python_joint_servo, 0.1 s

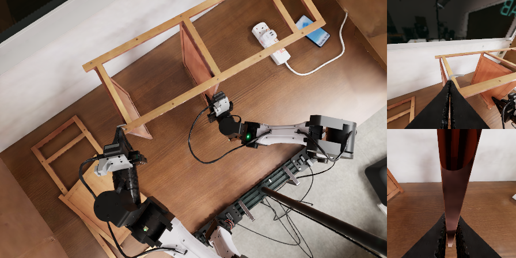R joints 43 113 52 39 47 15, 430 -20 117, 96 -11 -25, -10 -99 2, 10. L joints 18 83 75 -3 43 6, 445 277 388, 90 -42 -13, -42 -91 2, 3. Camera 293 165 950, 8 -7 -99, -59 -80 1
right.servo_j([0.743, 1.970, 0.906, 0.674, 0.823, 0.261])
right.gripper.move(0.010)
left.servo_j([0.316, 1.443, 1.314, -0.048, 0.747, 0.104])
left.gripper.move(0.003)

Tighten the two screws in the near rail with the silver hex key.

right.gripper.move(0.000)
left.servo_j([0.366, 1.526, 1.391, -0.088, 1.016, 0.203])
left.gripper.move(0.000)
